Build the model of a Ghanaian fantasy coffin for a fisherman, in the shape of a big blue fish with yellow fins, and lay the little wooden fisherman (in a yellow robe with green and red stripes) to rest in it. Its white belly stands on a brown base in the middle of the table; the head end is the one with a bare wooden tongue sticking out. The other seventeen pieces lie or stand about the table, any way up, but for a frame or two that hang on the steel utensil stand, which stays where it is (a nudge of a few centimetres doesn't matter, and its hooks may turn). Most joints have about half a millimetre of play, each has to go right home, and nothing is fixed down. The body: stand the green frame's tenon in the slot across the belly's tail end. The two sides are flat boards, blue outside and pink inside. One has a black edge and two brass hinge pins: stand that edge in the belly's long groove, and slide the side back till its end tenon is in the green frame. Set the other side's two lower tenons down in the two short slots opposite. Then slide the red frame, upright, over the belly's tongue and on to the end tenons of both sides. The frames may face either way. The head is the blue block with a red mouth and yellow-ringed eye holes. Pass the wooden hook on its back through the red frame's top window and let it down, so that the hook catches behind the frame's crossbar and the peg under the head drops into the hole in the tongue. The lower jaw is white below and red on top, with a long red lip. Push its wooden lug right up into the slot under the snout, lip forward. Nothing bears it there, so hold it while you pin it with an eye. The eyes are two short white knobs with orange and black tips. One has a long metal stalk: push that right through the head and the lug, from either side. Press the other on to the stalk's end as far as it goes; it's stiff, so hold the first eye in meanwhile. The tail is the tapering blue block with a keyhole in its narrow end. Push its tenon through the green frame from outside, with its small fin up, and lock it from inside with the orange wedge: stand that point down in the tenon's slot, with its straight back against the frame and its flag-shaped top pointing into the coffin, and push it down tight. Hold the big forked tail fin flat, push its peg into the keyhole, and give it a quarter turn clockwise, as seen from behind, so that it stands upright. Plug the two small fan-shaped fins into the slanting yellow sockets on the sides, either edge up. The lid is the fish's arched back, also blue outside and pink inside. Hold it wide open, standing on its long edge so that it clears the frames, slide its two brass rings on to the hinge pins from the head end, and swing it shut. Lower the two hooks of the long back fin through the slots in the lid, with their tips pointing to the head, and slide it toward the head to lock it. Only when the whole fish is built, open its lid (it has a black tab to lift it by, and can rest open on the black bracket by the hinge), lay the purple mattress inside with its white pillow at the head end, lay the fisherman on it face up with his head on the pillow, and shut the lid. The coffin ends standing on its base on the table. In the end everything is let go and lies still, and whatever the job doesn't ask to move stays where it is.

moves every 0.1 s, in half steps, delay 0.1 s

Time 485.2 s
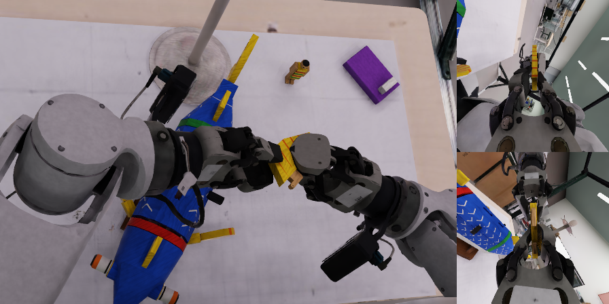C568 R559646296406483529527411536011e647622212 L556644293592535517527411536010e466622210

L500500500500500500491
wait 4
R500500500500500500515
R500500500500500500515
R500500500500500500512
hold
hold
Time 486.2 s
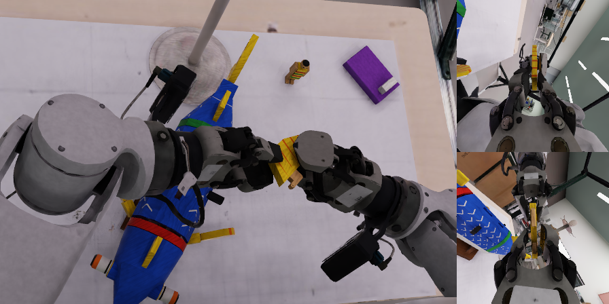C568 R559646296406483529527411536024e648622212 L556644293592535517527411536010e466622210

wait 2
R513504497 L496498499508500508491
R526506491 L492496498517500516491
R535510491 L489494495524502522491
R537514490 L487496495527502524491
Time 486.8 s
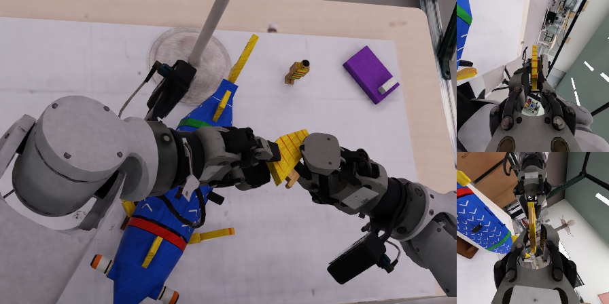C568 R561646295406482528528411535025e649621211 L555644294589540520534410529010e464621209

R537512490 L485498495529502525491
R537512490 L483498492529504525491
R538508484498500500540 L481500492529504527491
R542504477498500498540 L481500492529502527491
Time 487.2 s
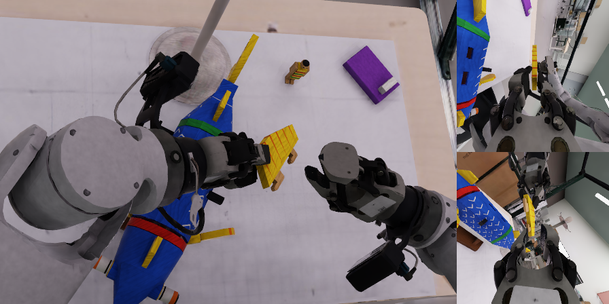C568 R568647293406482528528411536031e652619210 L551644293581551529551415509010e458618208

R549502466497502497540 L482502490529502525491
R554496459497500497533 L482504490527504524491
R555496453495500497522 L484506490524504522491
R557494453493500496510 L487506493520502519491
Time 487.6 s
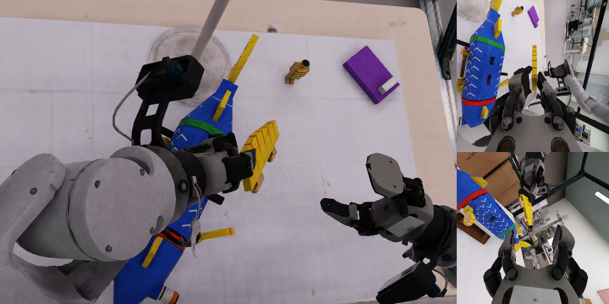C568 R578646286406483529528411537084e658613205 L547644292571559540566426492010e453615206

R556496449491500494500 L488508491518502518491
R553496446491500494500 L487508493519502516491
R552494442491498494500 L487508493517502516491
R550494441489498494500 L488508491517502516491
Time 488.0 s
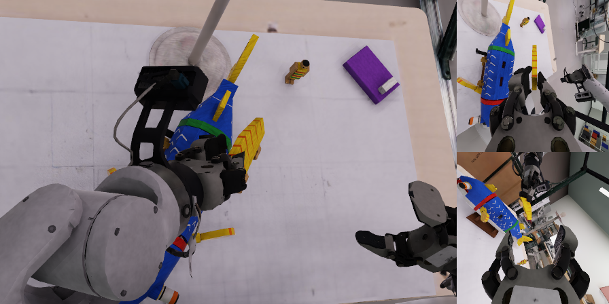C568 R589644276406486530526413541090e666603198 L544646292563561548575437482010e449612204

R533498462493500496500 L493506492512502511491
R506508454483498492500 L490510492515502516491
R489514438472498488500 L483514494524502522491
R465526462474498488500 L486516491522502521491
